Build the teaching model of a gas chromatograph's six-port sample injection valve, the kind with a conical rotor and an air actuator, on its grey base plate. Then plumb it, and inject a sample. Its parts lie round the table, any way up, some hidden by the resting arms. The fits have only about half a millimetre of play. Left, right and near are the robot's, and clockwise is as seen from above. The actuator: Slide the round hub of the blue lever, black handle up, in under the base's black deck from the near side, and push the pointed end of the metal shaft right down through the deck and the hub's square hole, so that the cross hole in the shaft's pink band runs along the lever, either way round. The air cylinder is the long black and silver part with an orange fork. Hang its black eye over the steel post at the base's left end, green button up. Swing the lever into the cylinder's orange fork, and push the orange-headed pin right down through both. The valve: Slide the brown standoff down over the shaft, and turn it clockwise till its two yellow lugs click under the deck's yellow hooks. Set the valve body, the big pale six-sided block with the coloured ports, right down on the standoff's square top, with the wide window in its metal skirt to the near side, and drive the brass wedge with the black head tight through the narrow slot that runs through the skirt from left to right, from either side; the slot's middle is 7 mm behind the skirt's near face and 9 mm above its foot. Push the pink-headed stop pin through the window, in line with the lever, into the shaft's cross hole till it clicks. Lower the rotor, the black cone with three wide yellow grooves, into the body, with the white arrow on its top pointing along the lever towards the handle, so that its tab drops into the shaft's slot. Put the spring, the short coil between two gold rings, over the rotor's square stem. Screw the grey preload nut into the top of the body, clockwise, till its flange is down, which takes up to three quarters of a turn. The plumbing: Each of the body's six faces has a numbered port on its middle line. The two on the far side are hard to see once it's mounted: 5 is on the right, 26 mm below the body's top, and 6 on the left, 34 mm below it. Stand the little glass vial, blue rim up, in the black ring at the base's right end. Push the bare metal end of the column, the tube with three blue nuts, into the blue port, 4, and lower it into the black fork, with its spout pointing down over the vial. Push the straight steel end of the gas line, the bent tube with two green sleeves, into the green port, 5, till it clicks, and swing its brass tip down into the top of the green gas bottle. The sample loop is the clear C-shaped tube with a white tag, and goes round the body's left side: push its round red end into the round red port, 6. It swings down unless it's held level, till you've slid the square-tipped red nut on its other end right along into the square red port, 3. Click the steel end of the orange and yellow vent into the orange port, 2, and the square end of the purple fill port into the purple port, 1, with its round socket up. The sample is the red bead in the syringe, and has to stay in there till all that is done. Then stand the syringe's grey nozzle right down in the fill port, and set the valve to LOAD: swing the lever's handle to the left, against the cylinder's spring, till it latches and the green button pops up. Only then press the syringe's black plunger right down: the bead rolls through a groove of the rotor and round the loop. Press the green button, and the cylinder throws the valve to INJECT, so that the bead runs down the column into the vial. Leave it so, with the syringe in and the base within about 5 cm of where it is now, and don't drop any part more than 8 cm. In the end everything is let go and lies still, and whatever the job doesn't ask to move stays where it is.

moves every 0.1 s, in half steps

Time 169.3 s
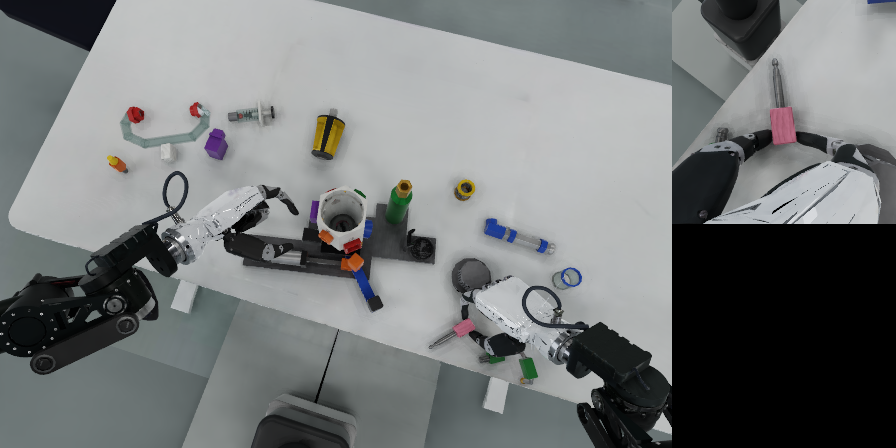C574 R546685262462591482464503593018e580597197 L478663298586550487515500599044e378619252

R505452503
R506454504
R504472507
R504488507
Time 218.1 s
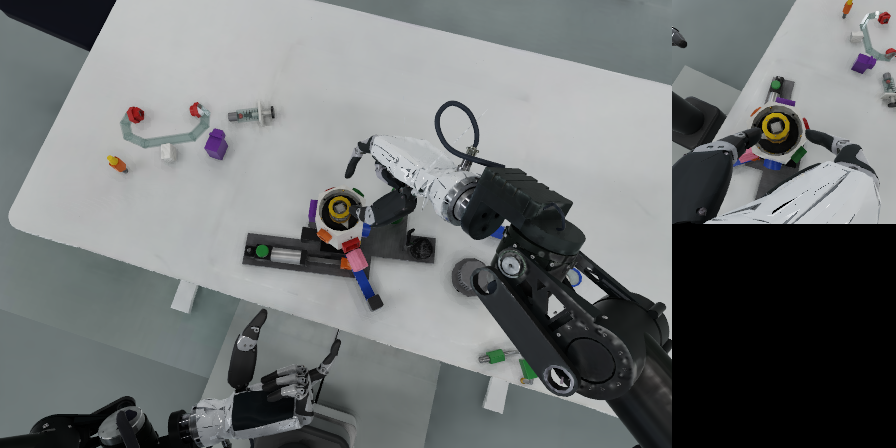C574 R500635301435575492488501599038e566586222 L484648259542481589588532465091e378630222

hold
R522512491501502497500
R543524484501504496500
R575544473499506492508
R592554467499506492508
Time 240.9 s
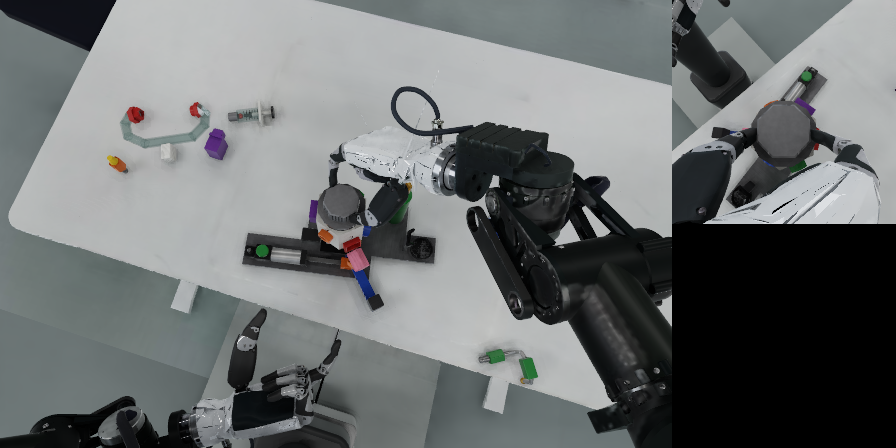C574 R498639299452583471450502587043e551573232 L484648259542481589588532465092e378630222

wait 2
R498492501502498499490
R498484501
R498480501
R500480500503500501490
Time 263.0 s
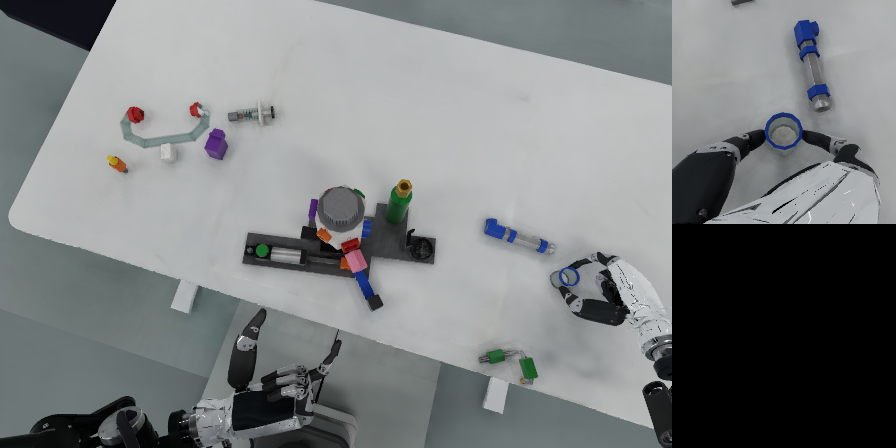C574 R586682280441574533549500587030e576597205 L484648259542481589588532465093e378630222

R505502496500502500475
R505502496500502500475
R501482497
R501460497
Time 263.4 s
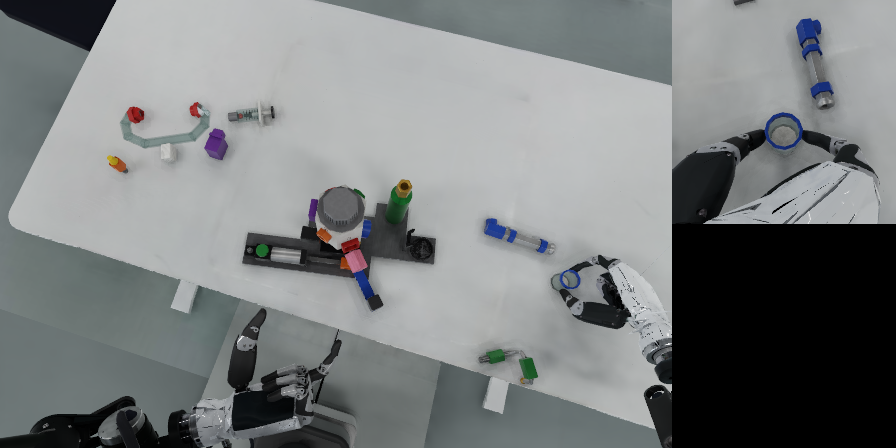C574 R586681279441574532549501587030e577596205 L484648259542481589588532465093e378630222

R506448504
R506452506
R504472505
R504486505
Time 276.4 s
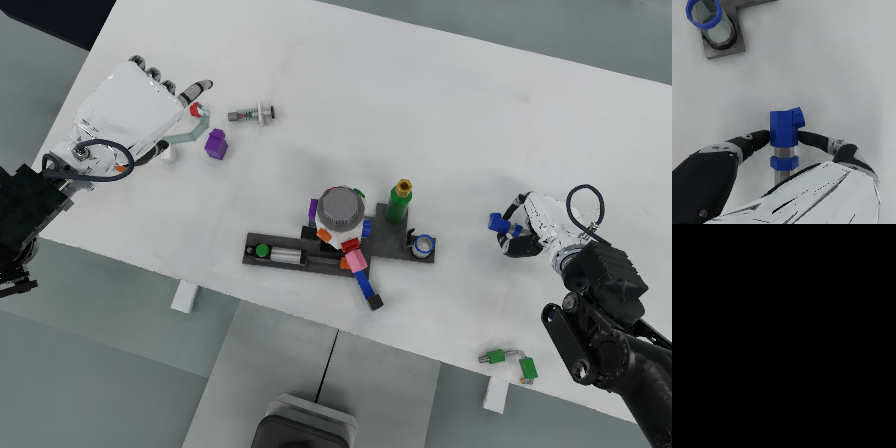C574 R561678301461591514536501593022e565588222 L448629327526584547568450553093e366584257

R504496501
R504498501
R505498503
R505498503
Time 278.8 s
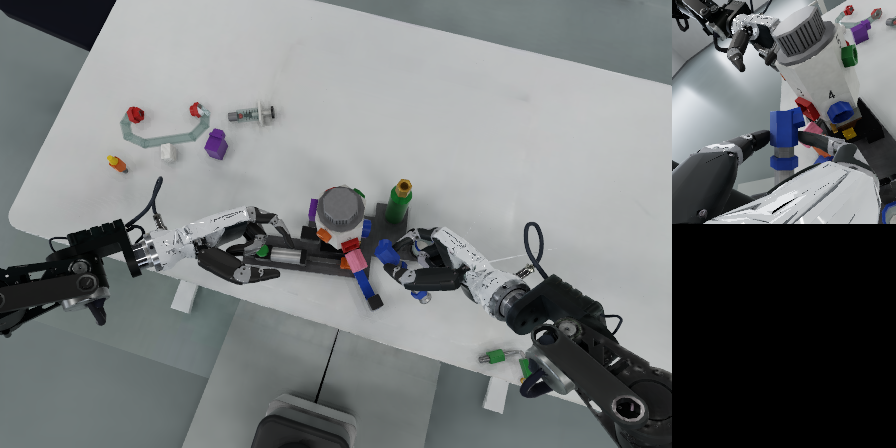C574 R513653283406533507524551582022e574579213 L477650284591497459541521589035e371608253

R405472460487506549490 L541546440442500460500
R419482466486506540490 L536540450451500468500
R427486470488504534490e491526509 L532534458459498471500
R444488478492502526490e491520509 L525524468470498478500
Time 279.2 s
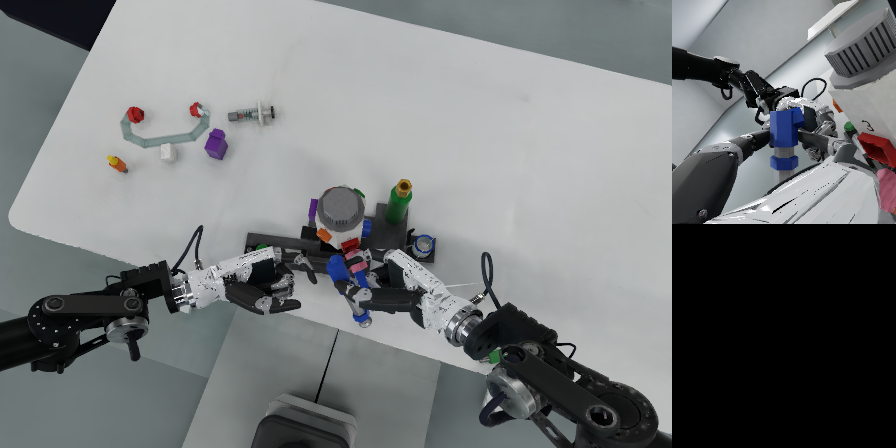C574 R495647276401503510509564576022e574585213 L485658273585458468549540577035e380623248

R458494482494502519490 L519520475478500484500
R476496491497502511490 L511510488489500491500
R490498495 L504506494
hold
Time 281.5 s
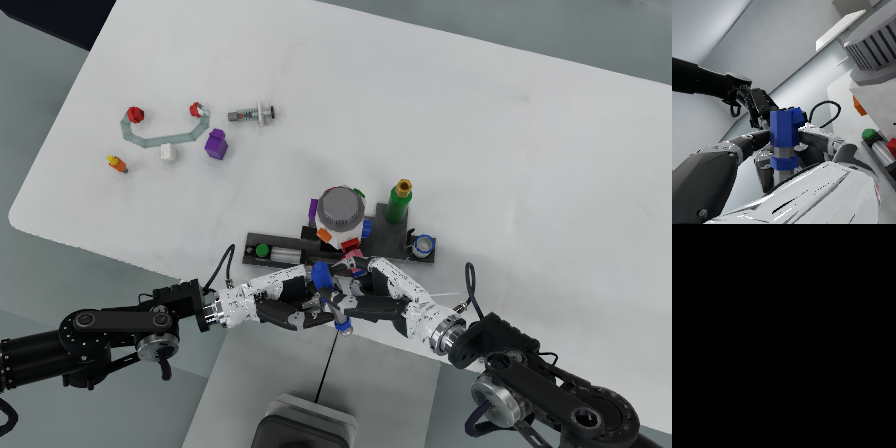C574 R491647274401496511506566575022e573588214 L495655268583452471552544574017e386628247

L501500502500500500483
L500500500500500500491
L500498500500500500491
L500498500500500500491
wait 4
R500502500500500500514
R500502500500500500512
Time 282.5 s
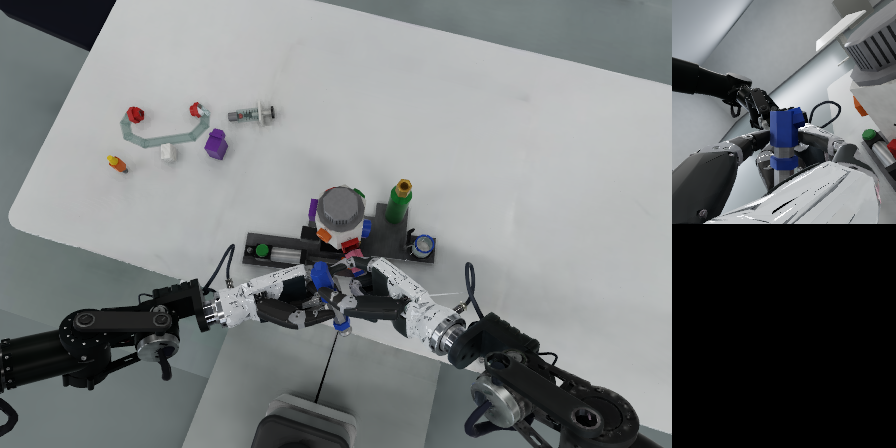C574 R491647275401496511506566575022e573588214 L495655268583452471551544574013e386628247

R500502500500500500507
hold
hold
hold
R504500501498500501534
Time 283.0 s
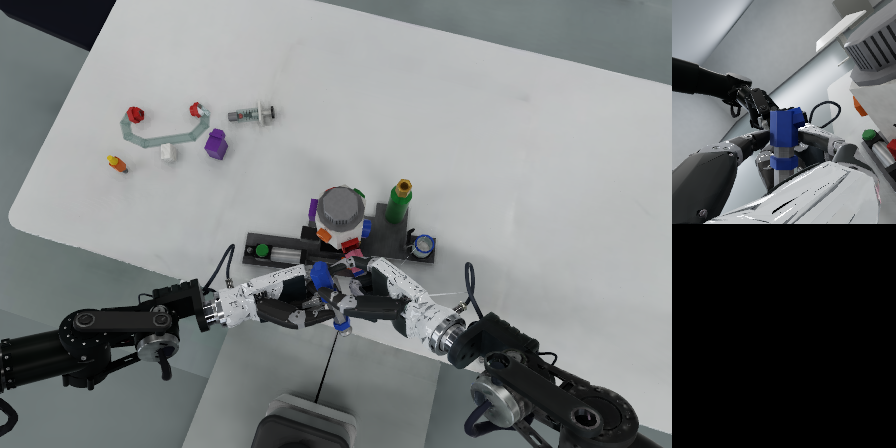C574 R491647274401496510505566575030e573588214 L495655268583452471552544574013e386628247

R508500499498500501534
R509498501500500500519
R507500502502500499506
R518500504
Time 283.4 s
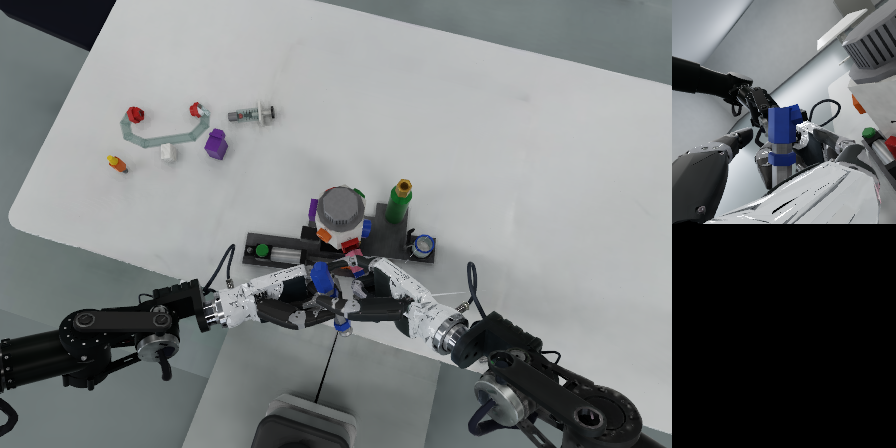C574 R492647274401496510505566575053e574588213 L495654267583452471552543574013e386628247

R532500506
R534500508
R527500506
R523500505
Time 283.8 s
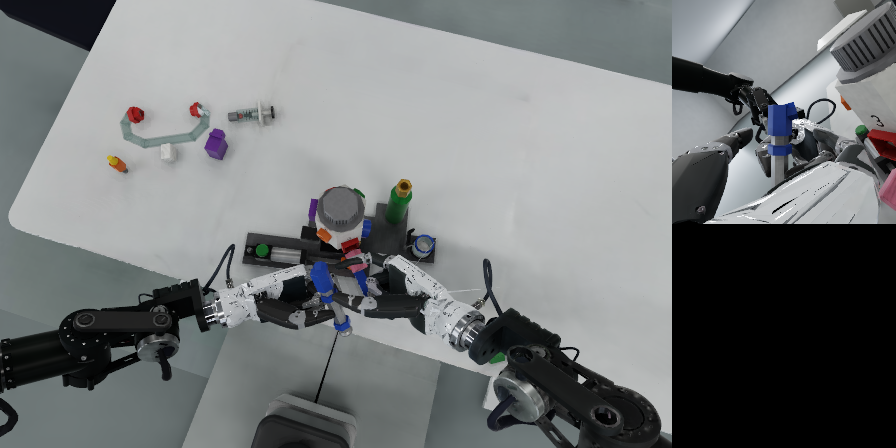C574 R497647275401496510505566575053e575587212 L495655268583452471552544574013e386628247

R521500506
R518500504
R518498504
R518498504
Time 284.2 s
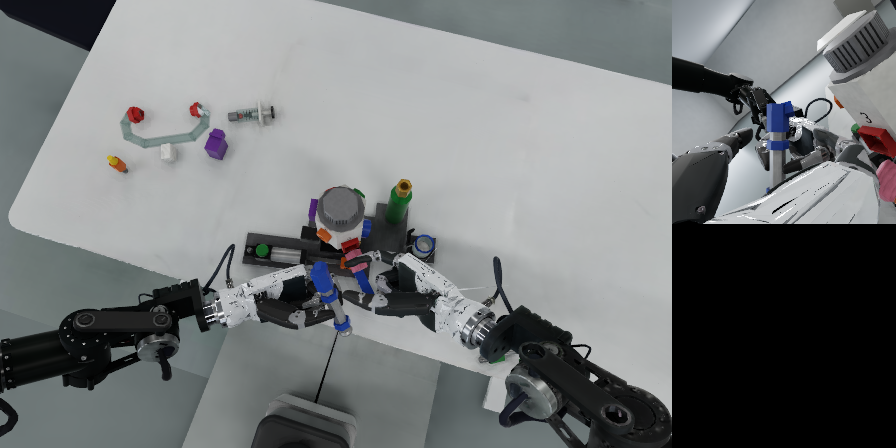C574 R500647276401496510505566575053e575587211 L495655268583452471552544574013e386628247

R516500503
R509500503
R505498503
hold
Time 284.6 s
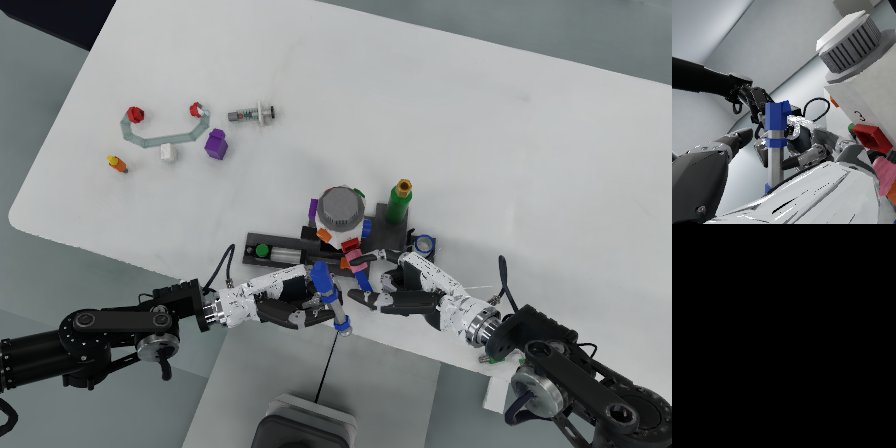C574 R501647276401496510505566575053e576586211 L495655268583452471552544574013e386628247

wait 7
R508496487509490491500 L498488501496512508491
R516492473522480482500 L496476499490522516491
R531484460535468473500 L492482503489534523491
R540480449544460467500 L490498501486542528491
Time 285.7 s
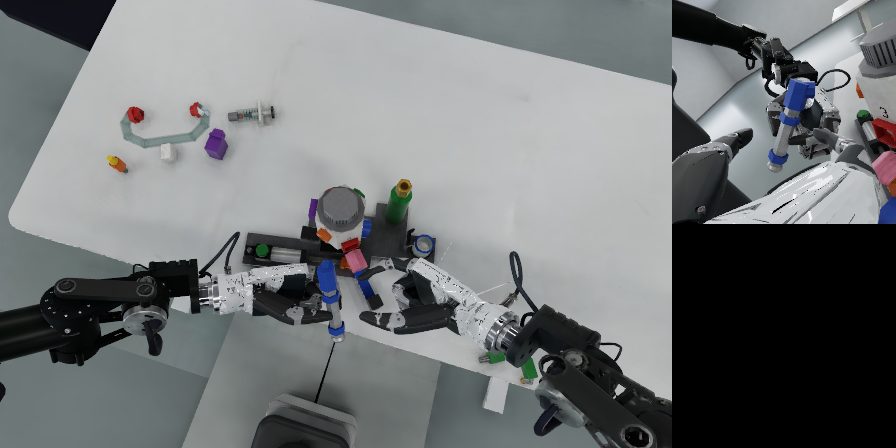C574 R505645269401512491498550587053e578581208 L494653266582459459558558558013e384622254

R539476453549458463500 L494510506492532520491
R534476457551456462500 L496514508496520512491
R525478467551456462491 L500512500496510508491
R517482475551456462491
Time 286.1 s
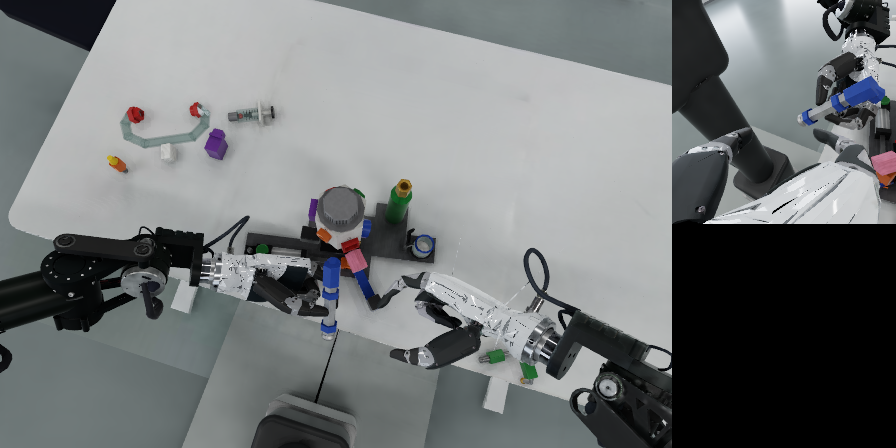C574 R511642259416546470477520595052e580573203 L493655267579464450559564548013e387619260

R507482483553452461487
R503482489554450459490
R492482496556450458500
R485484501556448458500
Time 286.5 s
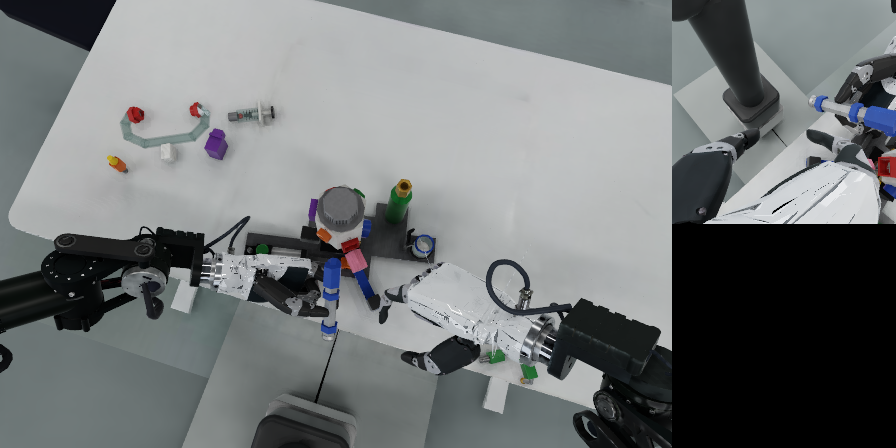C574 R512640257448580470445496583041e579565203 L493655267579464450559565548013e387619260

R479488507554448459500
R473490513554448459500
R463492521553450461500e464460537
R456494527549452463500e456460544
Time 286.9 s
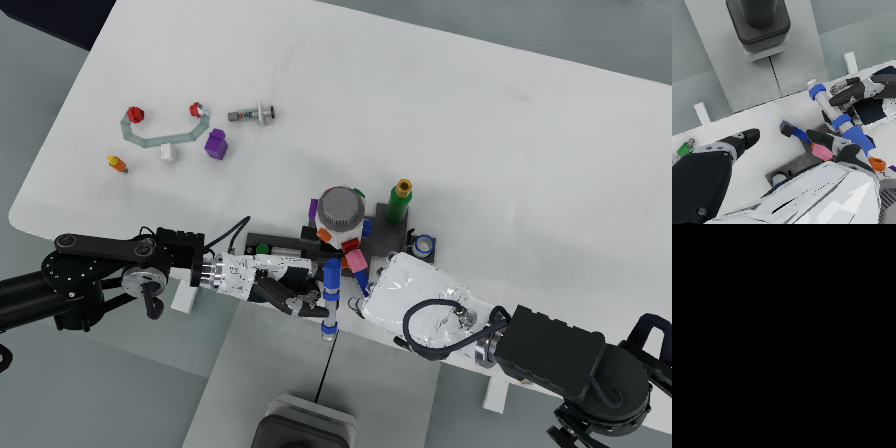C574 R507638261483598492417490555041e573558208 L493655267579464450559565548013e387619260

R449496536548452461500
R441498543547452463500
R441500539541458470500
R450500533534464474500
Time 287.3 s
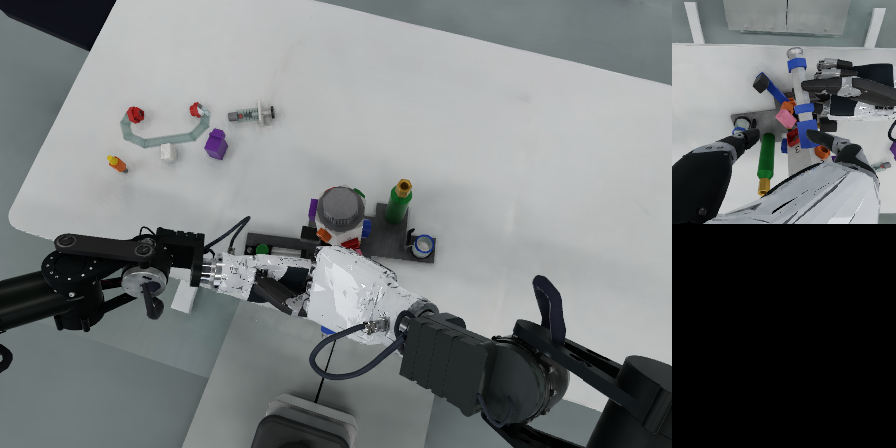C574 R498638268504598519404499528041e564554217 L493655267579464450559565548013e387619260

R462500525525474481500
R470500518518480485500
R482500510510488492500
R491498503
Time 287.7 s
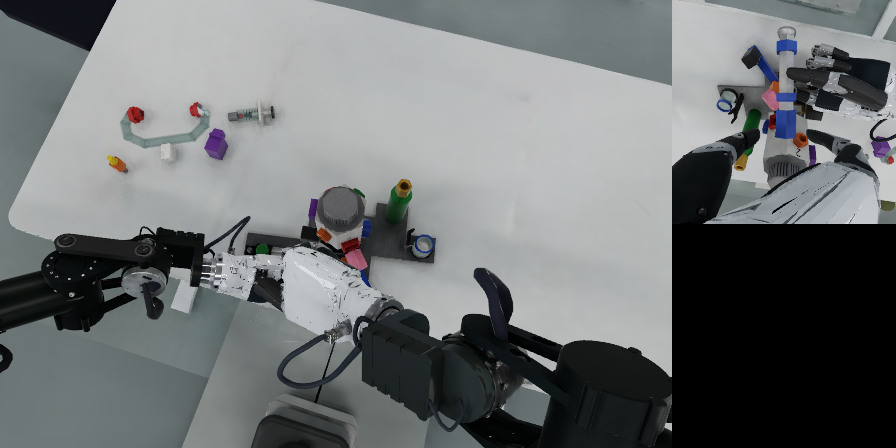C574 R493639272511594534401507514041e557552222 L493655267579464450559565548013e387619260

R496498501
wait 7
R502514506
R503526509
R506528504
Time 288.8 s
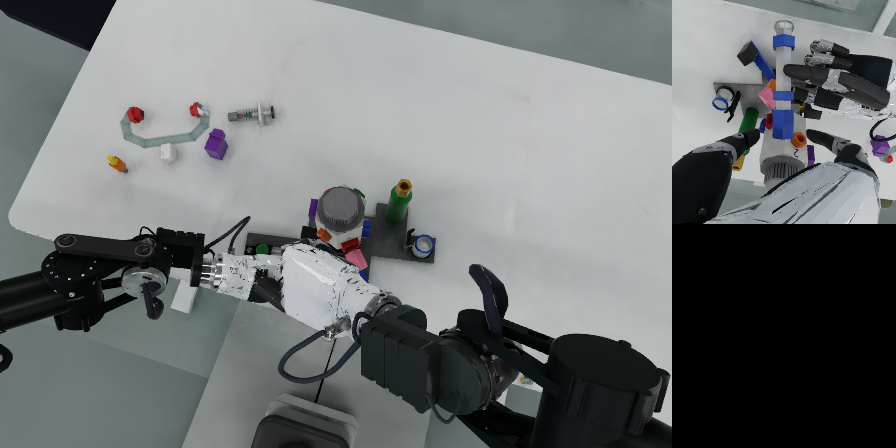C574 R492641274511593535401506513041e557554223 L493655267579464450559565548013e387619260

R505524503
R506522504
R505520503
R503518501
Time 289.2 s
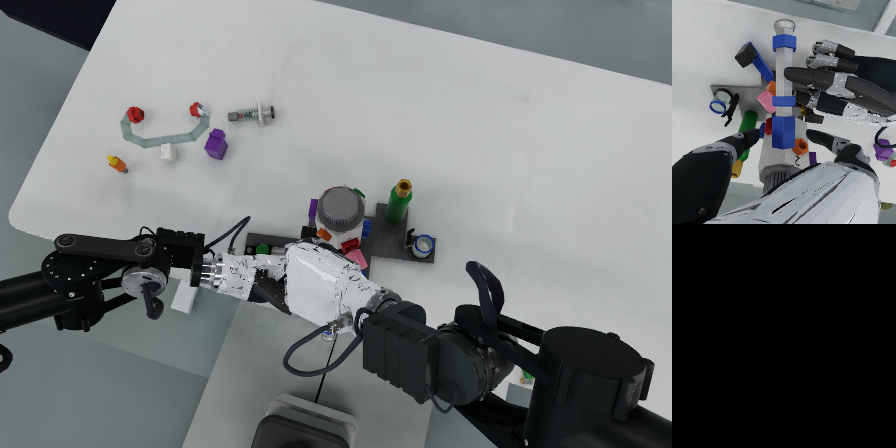C574 R493644275510593535401506513040e557556224 L493655267579464450559565548013e387619260

R503518501
R505518503
R504514501
R504508499
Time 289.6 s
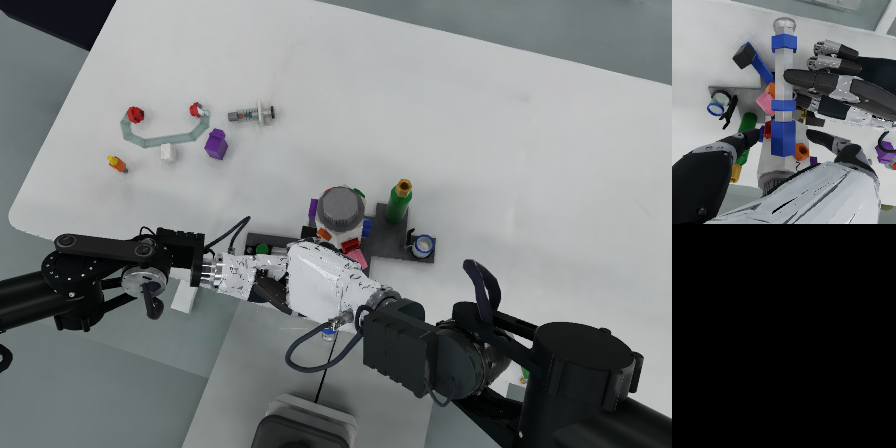C574 R493646275510593535401506513040e556558225 L493655267579464450559565548013e387619260

R503504497
R504506499498502501485
R504510501498502501485
R504510501498500501471
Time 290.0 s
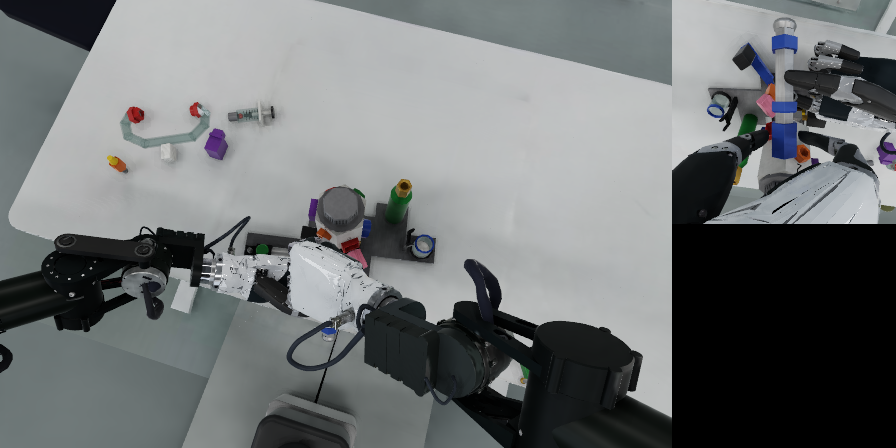C574 R493647276510593534401506514023e556558225 L493655267579464450559565548013e387619260

R502504499498500501478
R501502497498500501485
R501502497499500498485
R501502497499500498485
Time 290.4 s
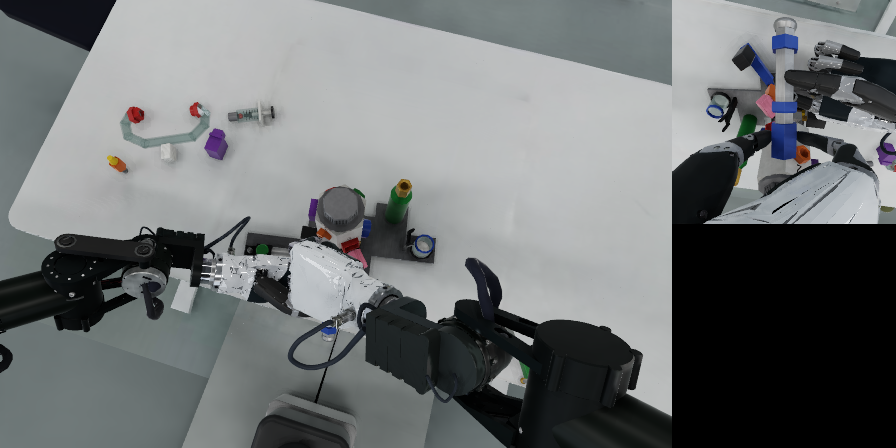C574 R493647276510594534401506514020e556559225 L493655267579464450559565548013e387619260

hold
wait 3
L501500502500500500514
L501500502500500500513
L499500503500500500508
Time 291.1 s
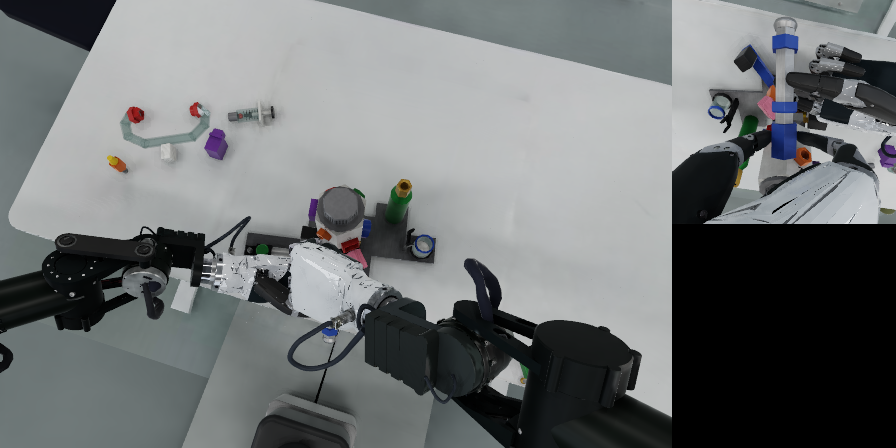C574 R494647275511594533401507514020e556559226 L493655267579464450560565548016e387619260

L498500501
hold
hold
L497502503500498500526
L493504504500498500526
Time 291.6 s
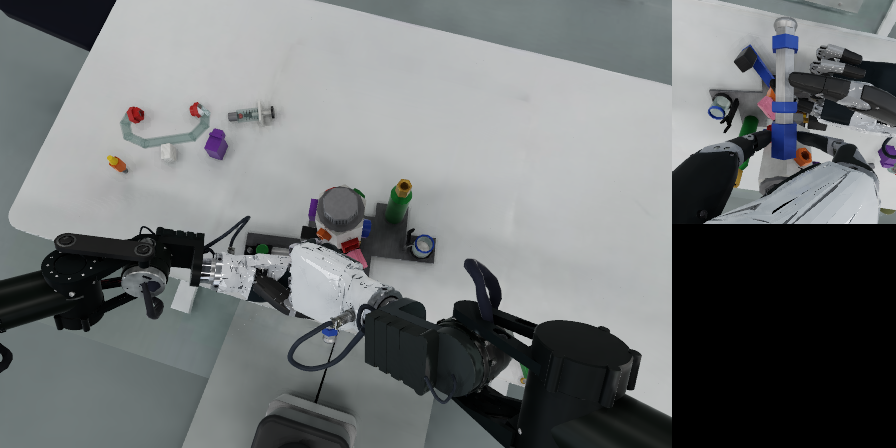C574 R494648275511594533401507514020e556559226 L493655267579464450560564548032e387619260

L492504503500500500514
L496504501
L487504513
L480502521
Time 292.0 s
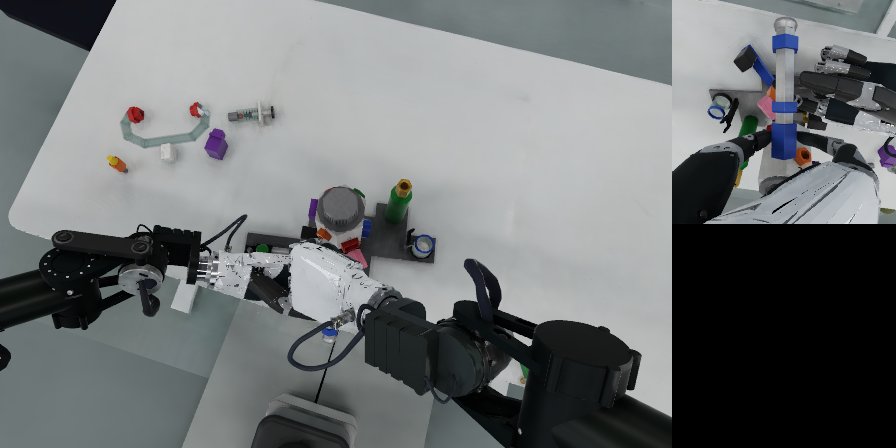C574 R494647275511594534401506514020e556559226 L491655269579464450560564548038e386618260

L479502526
L484502520
L487504517
L490502514
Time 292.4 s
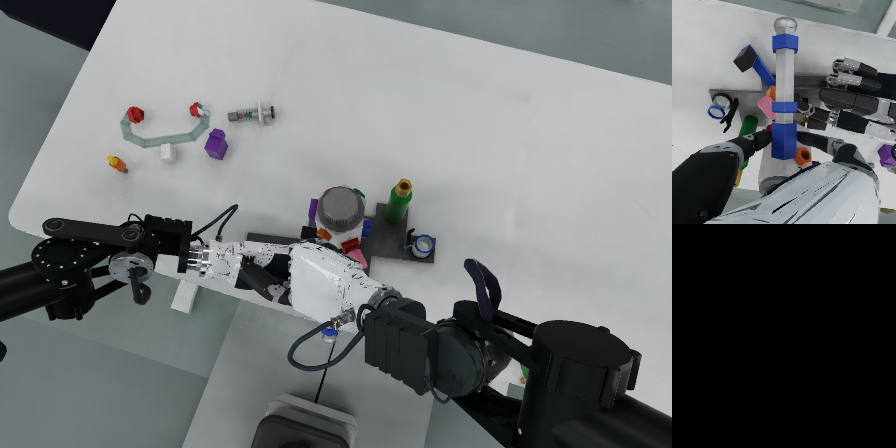C574 R494647275511594534401506514020e556559226 L488656272579464450560564548038e386617261

L491502511
L492502509
L493502511
L491500511
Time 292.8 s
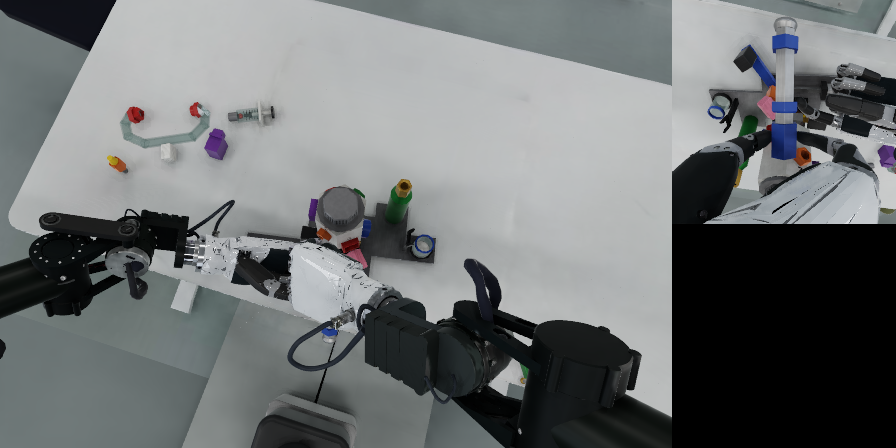C574 R494647275511594534401506514020e556559226 L487656274579464450560564548038e386617261

L492500509
L496502506
L497502503
hold
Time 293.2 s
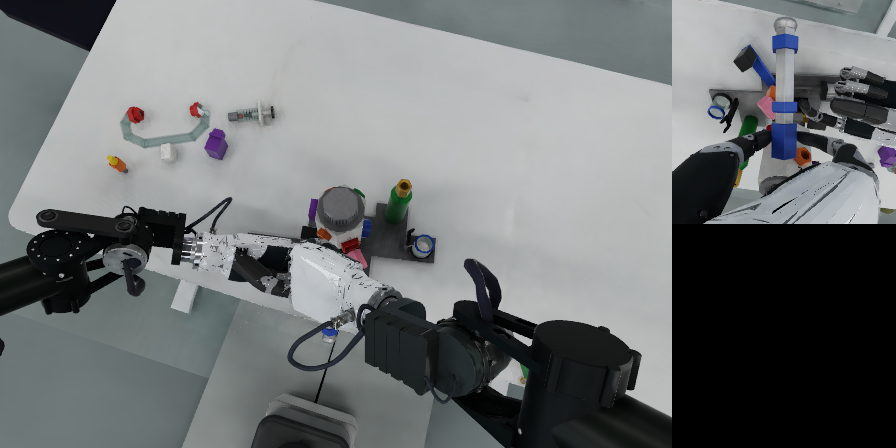C574 R494647275511594534401506514020e556559226 L486656275579464450560564548038e385616261

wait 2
R520502502497512505490
R539502504495524510490
R572506501489538516490
R592506503486548521490
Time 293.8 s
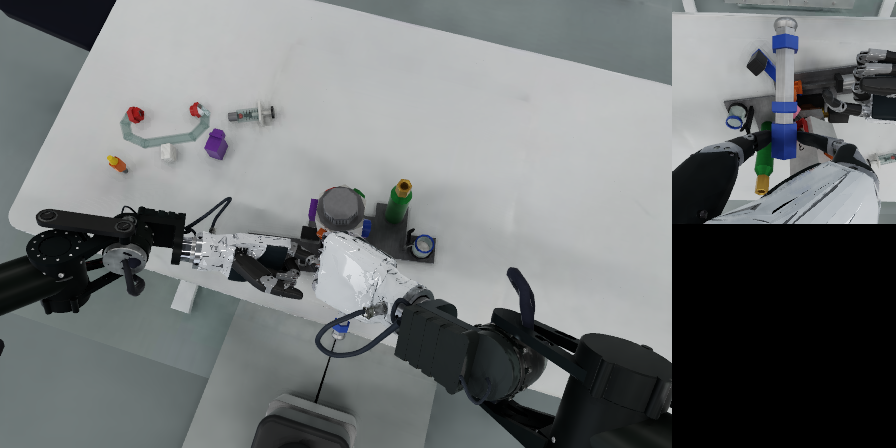C574 R503647277508596527406498533020e563560221 L486656275579464450560564548038e385616261

R606510509484562527490
R609514512480572530490
R601522517478576530490
R590526523478578530490
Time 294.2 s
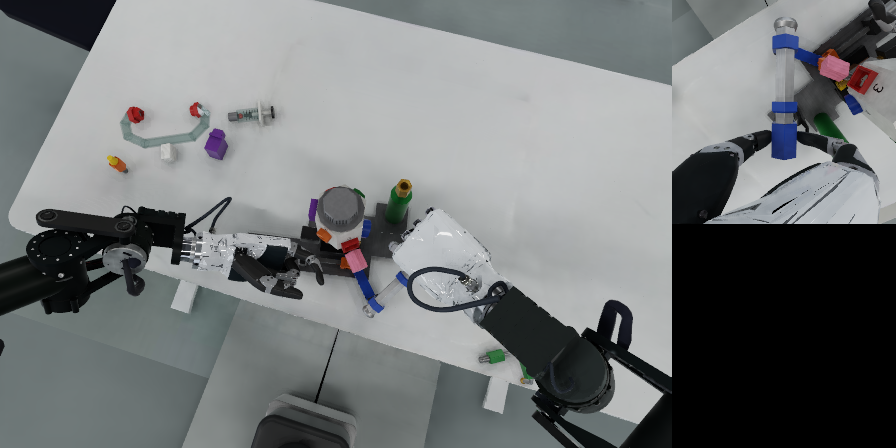C574 R521649280498599514431489571020e572564213 L486656275579464450560564548038e385616261

R572532527479578532490
R563536530479578532490
R540542533478572530490
R520544534480566530490
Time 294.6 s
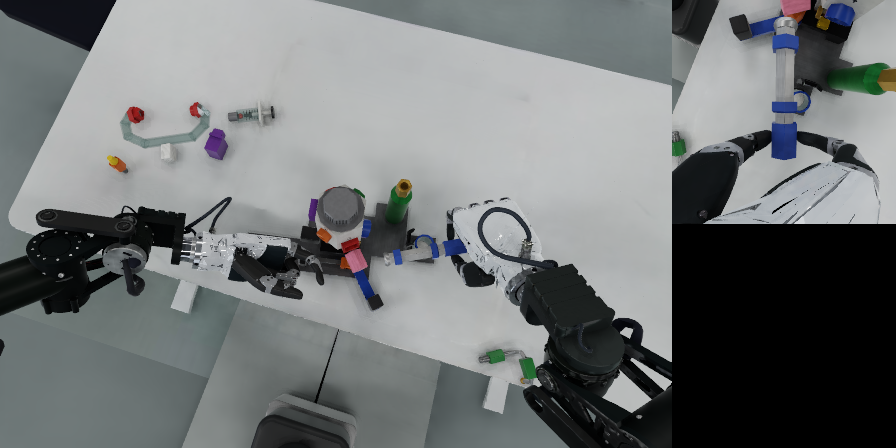C574 R535656288478597506490492599020e574572213 L486656275579464450560564548038e385616261

R501542529483552525490
R497538524487542519490e477528531
R484538514493522511490e476524529
R473542507497506503490
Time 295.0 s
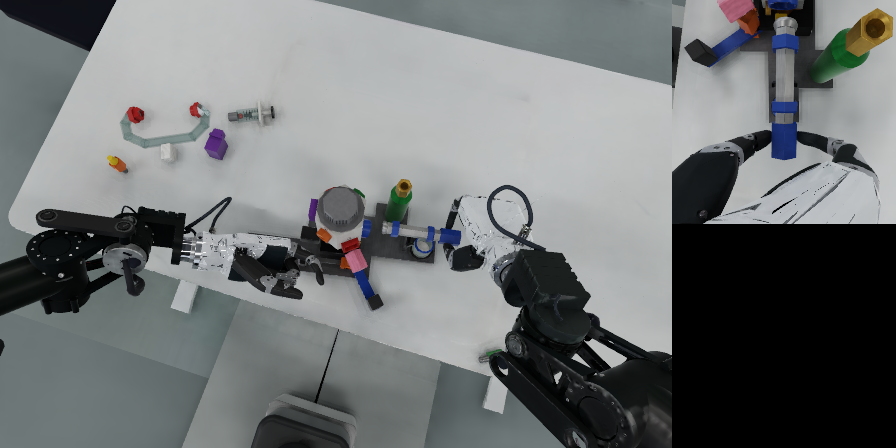C574 R534663293468595506516499599020e571578218 L486656275579464450560564548038e385616261

R478530499
R490514495
R499504496
R499504496
R499504496
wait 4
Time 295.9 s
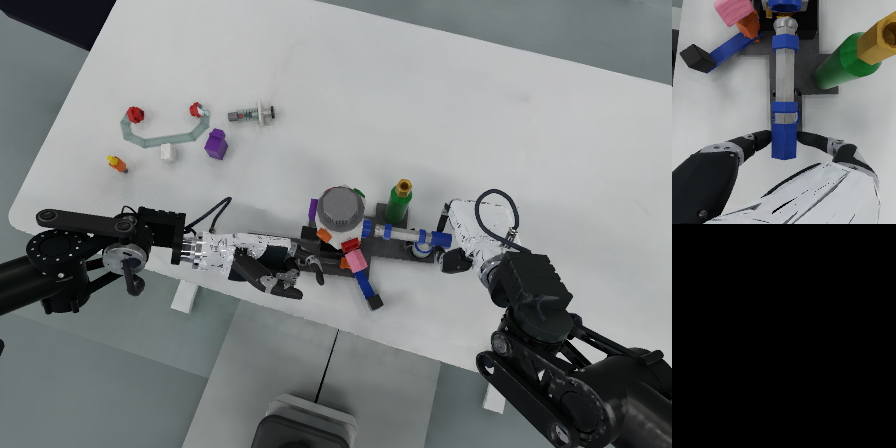C574 R532666293468594505516500599020e569580219 L486656275579464450560564548038e385616261

hold
R494500502501500502490
R491502503501500504490
R491500503
R492498503
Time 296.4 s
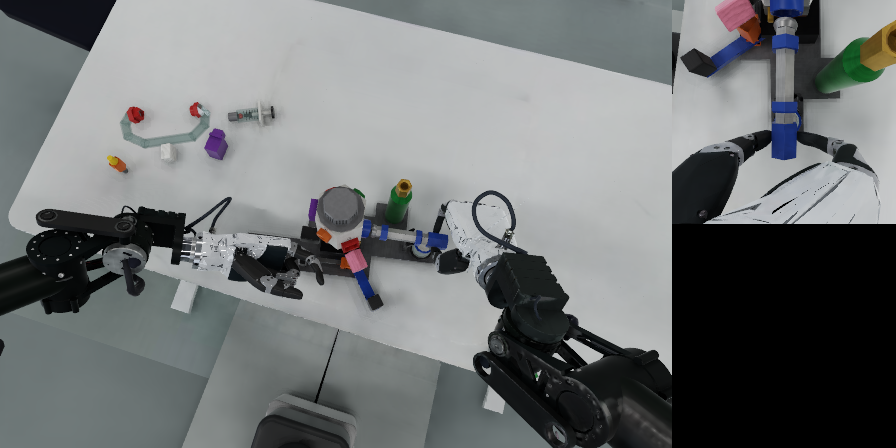C574 R531666293467594506516500599020e569581220 L486656275579464450560564548038e385616261

R493496504
R491496503
R491496503
R491496505
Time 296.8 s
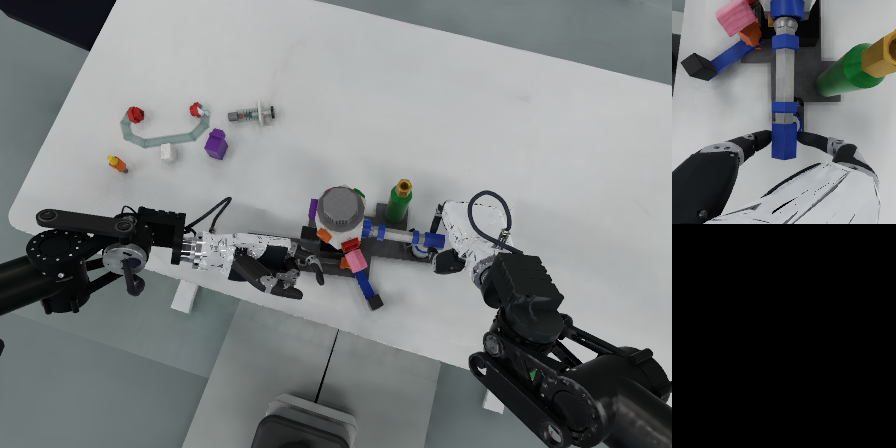C574 R530667293466594505516500599020e568581220 L486656275579464450560564548038e385616261

R491496505
R493496504
R491494505e491488509
R491494505e491488509
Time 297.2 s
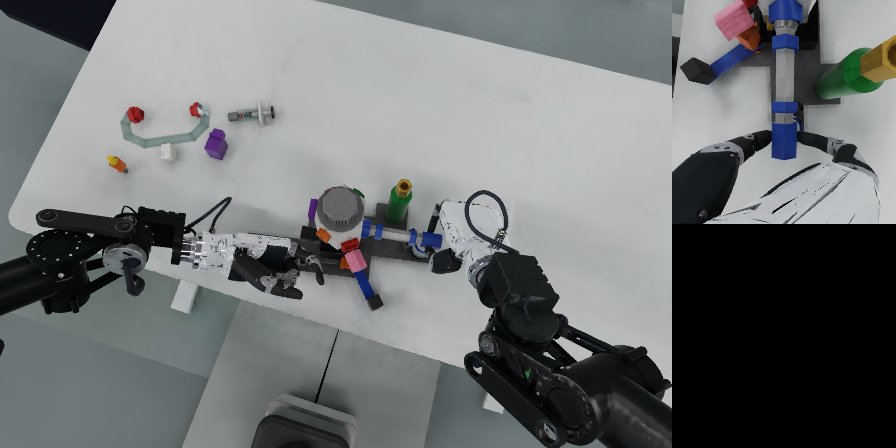C574 R529667293466594506517500599020e567580221 L486656275579464450560564548038e385616261

R489494506
R489496504
R500500500500500500490
hold
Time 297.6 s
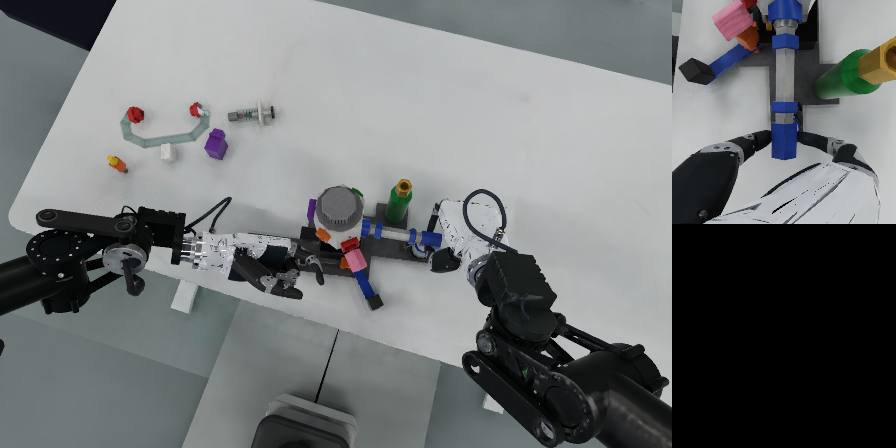C574 R529667293467594506517500599020e567580222 L486656275579464450560564548038e385616261

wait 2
R499496503
R497492503502498499490
R495492504501496497490
R493492504
R492494503
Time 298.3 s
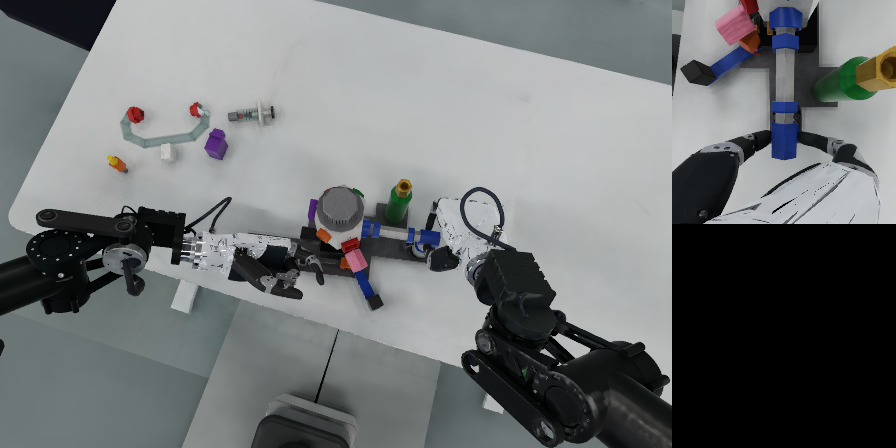C574 R528666294468594506515499599020e567579222 L486656275579464450560564548038e385616261

R492496503
R491496503
R488496502
R490498501
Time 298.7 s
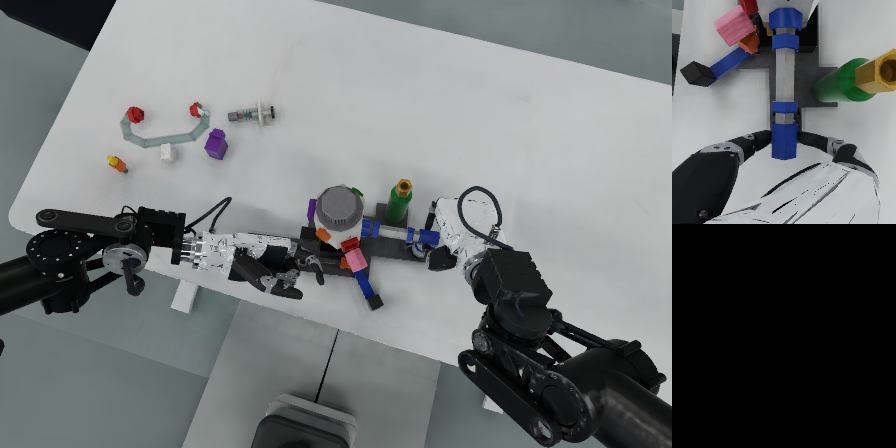C574 R528666294468595505516500599020e566579222 L486656275579464450560564548038e385616261

R488496502
R486496503
R486496503
R500500500500500500490
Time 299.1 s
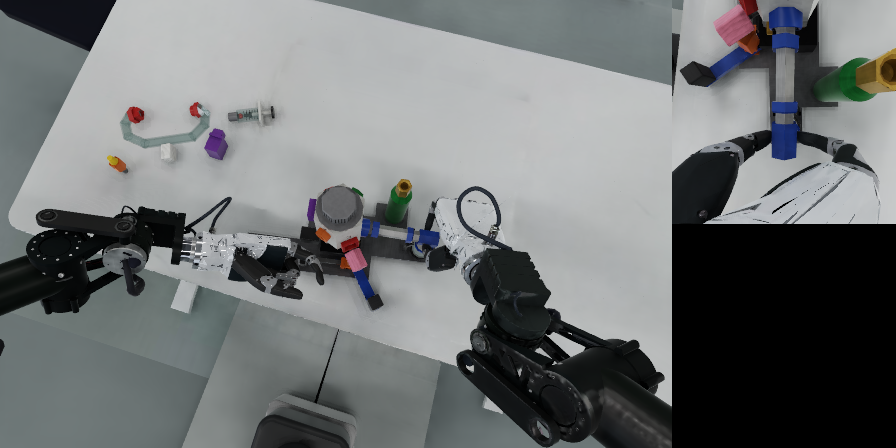C574 R528666294469595505516500599020e566579222 L486656275579464450560564548038e385616261

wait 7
R501506502503498508490
R501512502503496514490
R501514502503498516490
R500514500503500516490
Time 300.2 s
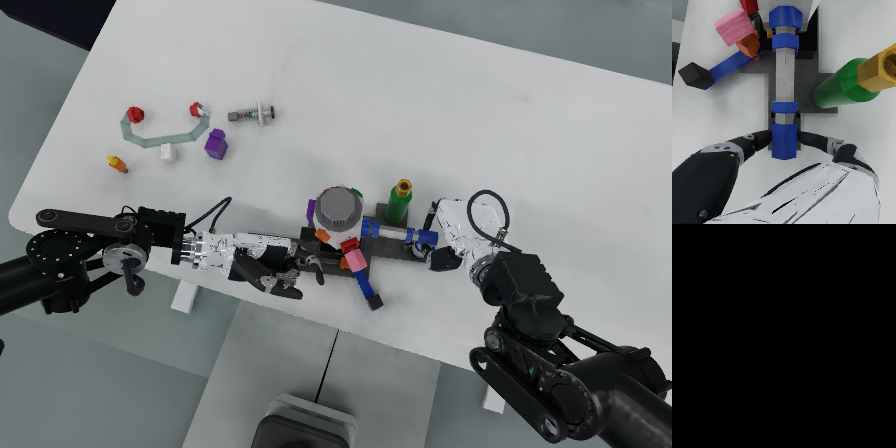C574 R528668294460591507514499599020e568582221 L486656275579464450560564548038e385616261

R500516500502502518490
R500516500502502518490
R500514500503502514490
R500514500502502512490
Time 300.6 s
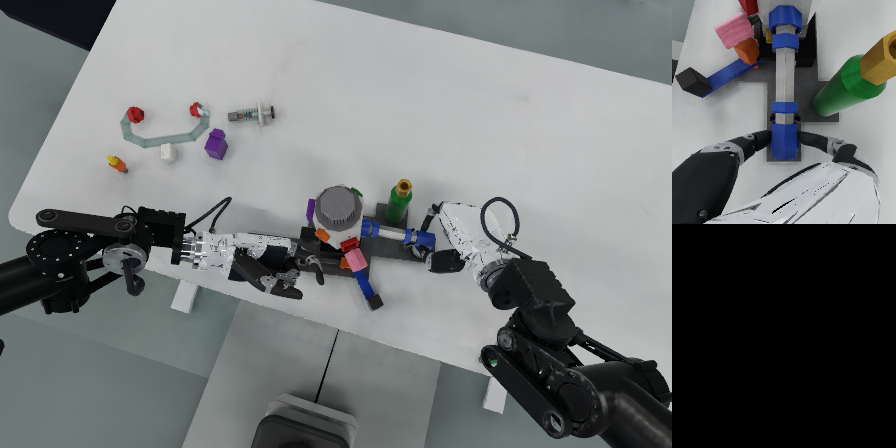C574 R527670294450586509514498599020e569586219 L486656275579464450560564548038e385616261

R497510499501500508490
R497506499
R497504499
R497504499
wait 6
R497502499499500503514
